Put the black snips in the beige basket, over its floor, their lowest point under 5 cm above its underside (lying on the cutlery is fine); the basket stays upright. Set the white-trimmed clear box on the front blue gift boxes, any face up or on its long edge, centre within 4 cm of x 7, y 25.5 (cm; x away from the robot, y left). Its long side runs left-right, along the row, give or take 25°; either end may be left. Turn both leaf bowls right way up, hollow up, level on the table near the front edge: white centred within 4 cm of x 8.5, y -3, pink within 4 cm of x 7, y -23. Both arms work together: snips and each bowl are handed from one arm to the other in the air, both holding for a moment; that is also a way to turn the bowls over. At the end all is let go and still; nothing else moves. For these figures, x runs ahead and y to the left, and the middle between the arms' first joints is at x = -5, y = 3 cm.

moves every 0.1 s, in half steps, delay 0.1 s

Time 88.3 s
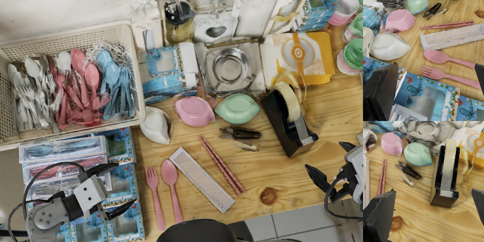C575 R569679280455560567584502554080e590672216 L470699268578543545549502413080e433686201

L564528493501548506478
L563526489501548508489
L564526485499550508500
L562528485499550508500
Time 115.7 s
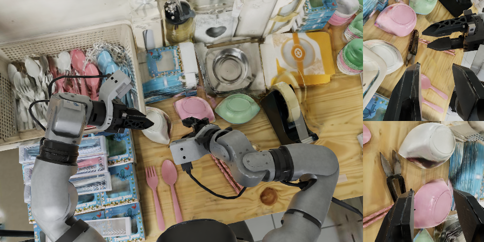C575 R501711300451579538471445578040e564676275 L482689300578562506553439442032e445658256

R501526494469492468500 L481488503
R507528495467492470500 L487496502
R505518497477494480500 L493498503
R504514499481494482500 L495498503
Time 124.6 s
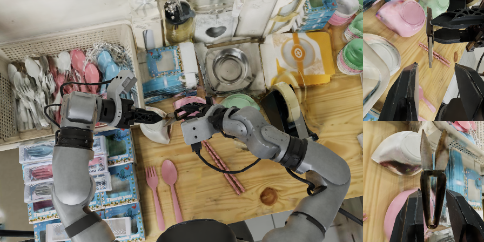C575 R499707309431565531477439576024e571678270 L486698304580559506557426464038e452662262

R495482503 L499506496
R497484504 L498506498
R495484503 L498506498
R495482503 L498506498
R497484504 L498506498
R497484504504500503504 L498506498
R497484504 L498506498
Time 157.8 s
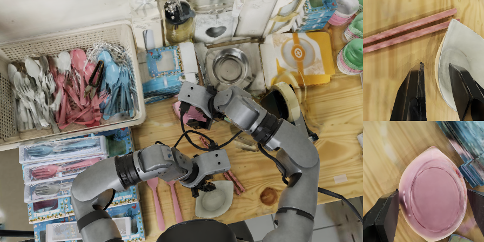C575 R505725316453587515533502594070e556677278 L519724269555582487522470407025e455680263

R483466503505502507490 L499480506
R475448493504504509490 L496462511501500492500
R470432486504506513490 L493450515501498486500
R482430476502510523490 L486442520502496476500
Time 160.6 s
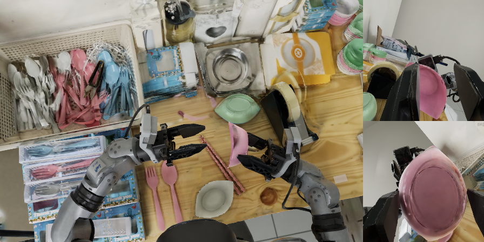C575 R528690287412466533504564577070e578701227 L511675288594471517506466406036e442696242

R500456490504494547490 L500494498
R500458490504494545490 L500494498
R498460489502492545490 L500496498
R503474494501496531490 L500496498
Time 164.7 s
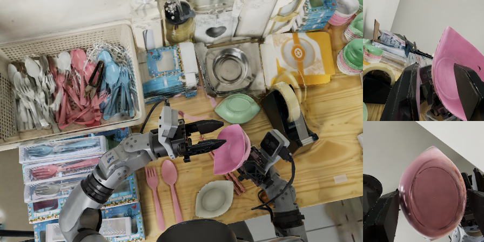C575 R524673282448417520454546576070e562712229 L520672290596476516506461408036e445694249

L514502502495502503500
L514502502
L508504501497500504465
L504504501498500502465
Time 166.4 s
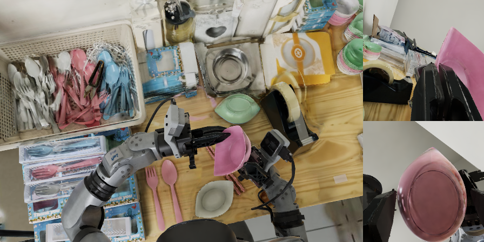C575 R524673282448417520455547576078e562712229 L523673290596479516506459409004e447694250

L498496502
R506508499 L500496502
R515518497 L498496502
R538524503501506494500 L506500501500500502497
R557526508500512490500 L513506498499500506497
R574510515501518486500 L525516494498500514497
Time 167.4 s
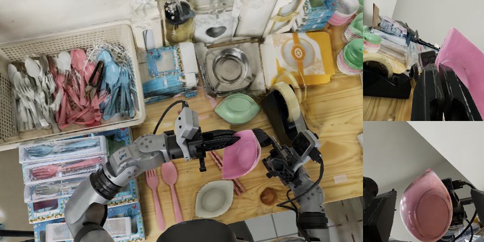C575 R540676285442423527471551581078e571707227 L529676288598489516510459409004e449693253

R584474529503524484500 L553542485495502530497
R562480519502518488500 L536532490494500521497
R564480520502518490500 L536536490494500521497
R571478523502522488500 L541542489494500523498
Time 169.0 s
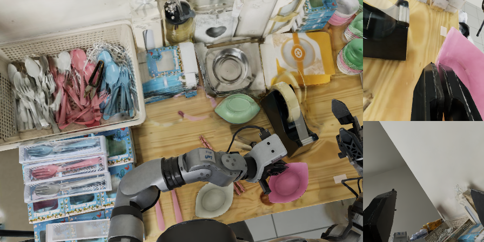C575 R573667298438437547511552585078e583695235 L561709277585552510532465412004e478689264

R508490499 L516550499499498518498
R508492499 L512544500499498514498
R508492499 L511534498500500512498
R508492499 L506522499501500508498
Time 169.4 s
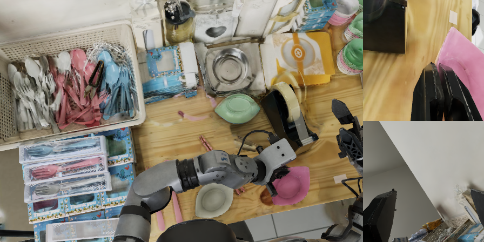C575 R574667298438437547512552585078e583695236 L564718277579561510536467413004e484688263

R508490499 L504518501e512510492
R508490499 L504516499e508514491
R506490499 L504516499
R506490499 L504514501
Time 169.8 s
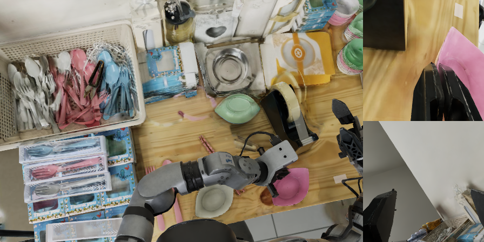C575 R574667298438437547512552584078e583695236 L565721277577563510537469412004e486689262

R506490499 L505516497498500502498
R506490499 L505516495
R506490499 L505514495
R507490497 L503510496
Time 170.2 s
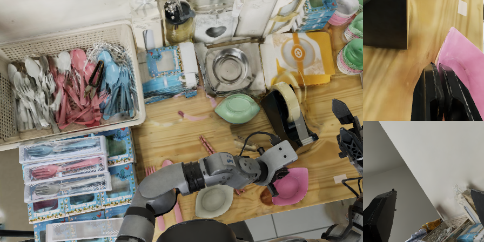C575 R574667298438438547512552585078e583694236 L565723277577563510537469413004e486690262

R506492499 L501510496
R504496499 L499510496
R504498501 L499510496
R504498499 L499510496
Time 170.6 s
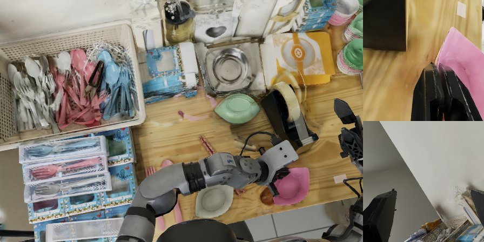C575 R574667298438437547513551585078e584694236 L566723277577563510537468413004e487690262

R502498498 L499510496
L499510496
L499510496
L499510496
L499510496
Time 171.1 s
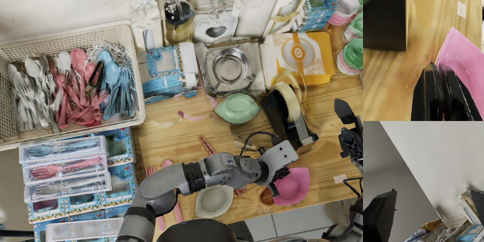C575 R574666298438437547513551585078e584694236 L566723277577562510537468413004e487690262

L496510497
L496510497
L496508497
L496508497501500504524
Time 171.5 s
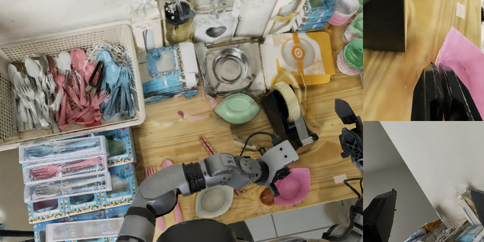C575 R574666298438437547513551585078e584694235 L566723277578562510537468413004e487690262

L496508497501500504524
L500500498500500500515
L504494499
L504492499
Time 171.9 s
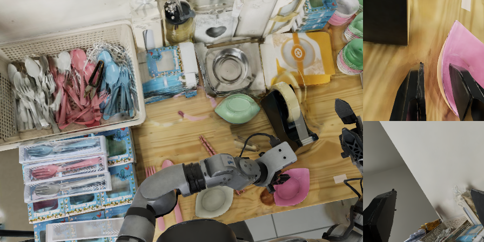C575 R574666298438437547513551585078e584694235 L565725277576565510538470413026e487690261

L504492499
L504492499
L500484500
L498474502
L481458507499500496500
L466446508497500493500
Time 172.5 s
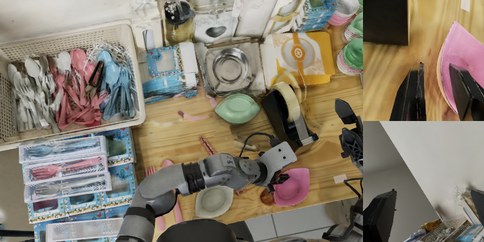C575 R574666298438437547513551585078e584694235 L564723277576565510538470412026e485690262

L442432508497502491500
L430422504498504487500
L427428501498504487500
L434436496497506485500
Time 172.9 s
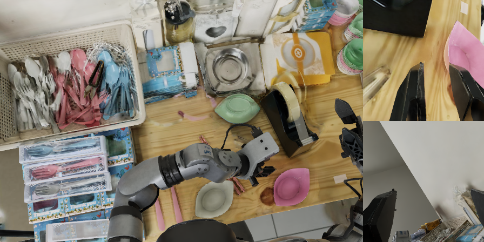C575 R574666298438437547513551585078e584694235 L552714280577563511538469413026e475688264

L436446497497506485500e443508490
L456460496498504489500e467512490
L455460500500504490500
L444460508502500490500
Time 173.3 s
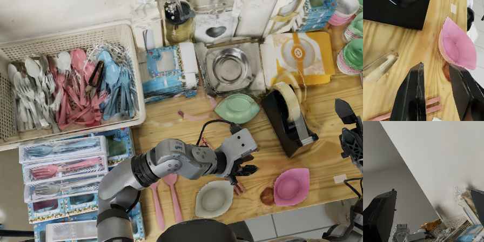C575 R574666298438437547513551585078e584694235 L542708279581559507534464413026e466689263

L440462507500500490500
L460464497498504489500
L468468498497504491500
L472472499497504491500
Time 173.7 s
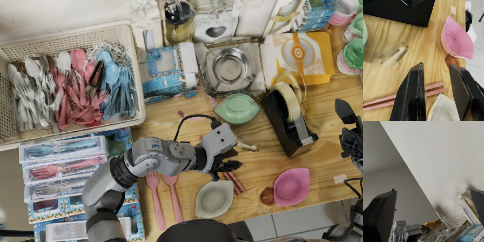C575 R574666298438437547513551585078e584694235 L533703281582556508533464413026e458688261

L471476501499502494500e483500491
L478478500501502494500e487502494
L481480505
L483482505501500496500
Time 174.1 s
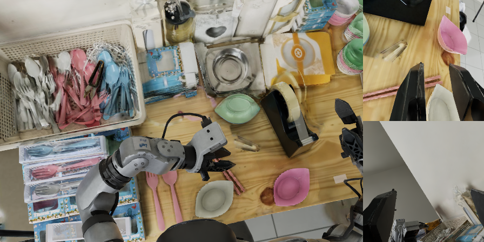C575 R574666298438437547513551585078e584694235 L527700280584553506530461413026e455688260

L485486505
L485486505
L485486505501498496500
L485486503
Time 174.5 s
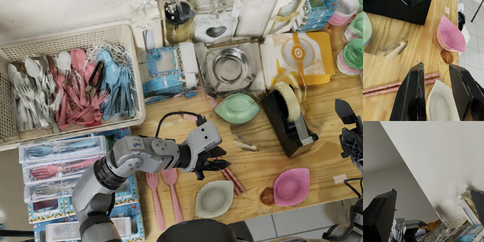C575 R574666298438437547513551585078e584694235 L525699281585553505530461413026e453687259

L491488503
L495490503
L497492504
L497492504
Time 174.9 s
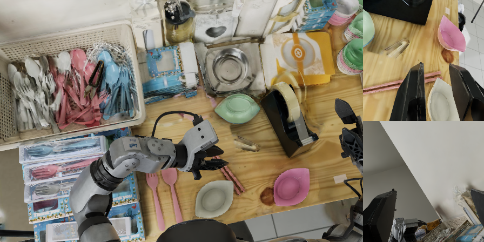C575 R574666298438437547513551585078e584694235 L524698281585552506530461413026e452687259

L497492504
L497492504
L497492504
L497492506
L497492506
L497492506
L497492504
L497492504
L499494504
L499494504
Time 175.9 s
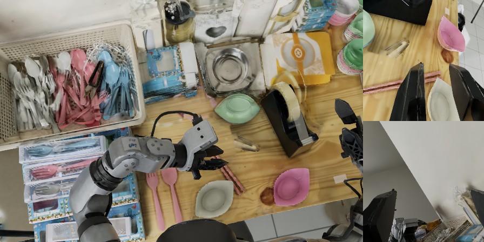C575 R574666298438437547513551585078e584694235 L524698281585552506530461413026e452687259

L499494504
L499494504
L500494502
L500494502
L500494502
L500494502
L500494502
L500494502
L500494502
L500496502
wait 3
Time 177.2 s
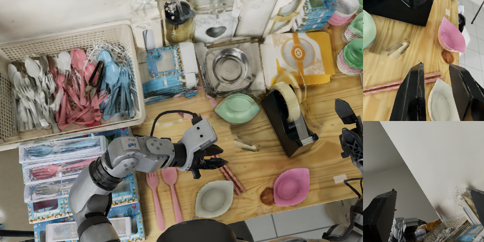C575 R574666298438437547513551585078e584694235 L523698281585552506530461413026e452686259

hold
hold
hold
hold
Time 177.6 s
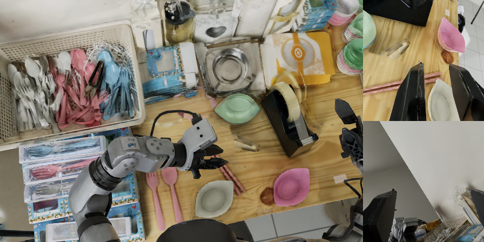C575 R574666298438437547513551585078e584694235 L523697281585552506530461413026e452686259

hold
hold
hold
hold
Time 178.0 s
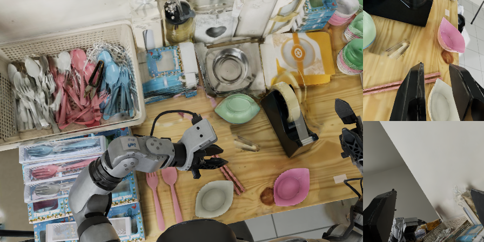C575 R574666298438437547513551585078e584694235 L523697281585552506530461413026e452686259

hold
hold
hold
hold
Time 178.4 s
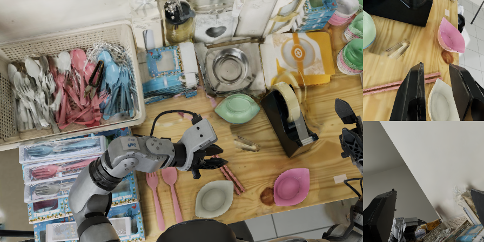C575 R574666298438437547513551585078e584694235 L523697281585552506530461413026e452686259

done
